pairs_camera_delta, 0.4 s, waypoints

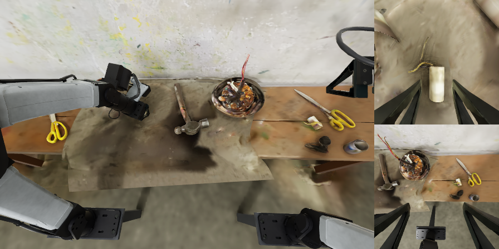R 357 -76 312, -1 2 100, 100 1 1, 98. L -191 -56 620, 19 12 97, 89 40 -22, 56. Camera 546, -1 -48 -88

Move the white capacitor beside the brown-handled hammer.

R: position x=+0 y=+0 z=+0 | L: position x=+0 y=+5 z=+9 rotation rx=-0.9 ry=-0.1 rz=+0.3 grip=-1
